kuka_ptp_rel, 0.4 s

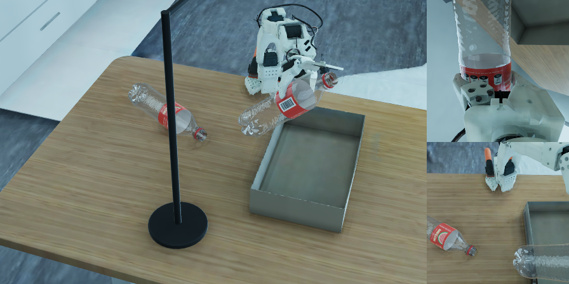R joints -26 4 -25 55 -55, 293 134 210, 76 35 -55, -62 63 -46, 63. Camera 1305 264 946, -73 -23 -64, -29 96 -1

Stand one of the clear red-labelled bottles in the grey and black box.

PTP_REL {A1 -3.47, A2 2.01, A3 6.45, A4 -21.15, A5 -12.41}
GRIP(51.8)
